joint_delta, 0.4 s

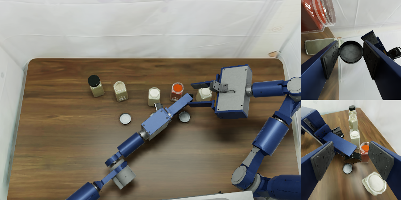R joints -81 110 127 -109 36 120 -86, 412 -137 165, 20 81 -56, 94 -31 -11, 58. L joints -81 -102 140 -70 24 -19 -94, 413 -116 119, 55 -83 5, -10 -1 100, 40. Camera 64 37 1205, 32 -3 -95, -10 -99 0

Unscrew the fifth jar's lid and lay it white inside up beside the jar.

R500499503494502504503499 L489513547451576650548460
